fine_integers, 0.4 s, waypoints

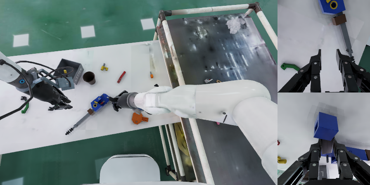R 345 99 35, 23 46 -86, -90 44 0, 23. L 300 310 132, -9 -17 -98, -90 -41 15, 29. Camera 138 0 809, 32 -6 -95, -2 -100 5
34493,9872,3529,-14071,22515,3915,2251,29993,31006,13212,24914,-15811,217,2860

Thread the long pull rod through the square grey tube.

34232,9886,2322,-14153,22503,3928,0,30004,30994,13230,24898,-15812,214,2988
